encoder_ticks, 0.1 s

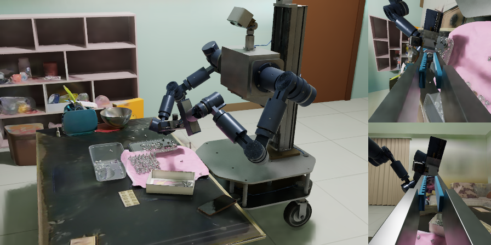R joints 148 -81 -26 48 -131 -79 26, 361 5 206, 4 88 47, 100 -4 0, 12. L joints -122 -75 144 -114 -65 60 104, 364 30 214, -4 -88 -47, -19 47 -86, 10. Camera 958 1674 848, -33 -88 -34, -94 35 0
3726,1125,1748,2597,558,1146,2346,12,655,1197,3687,754,1310,2734,3228,10

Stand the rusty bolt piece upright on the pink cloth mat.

3727,1125,1749,2603,560,1147,2352,0,647,1203,3700,752,1311,2722,3459,0
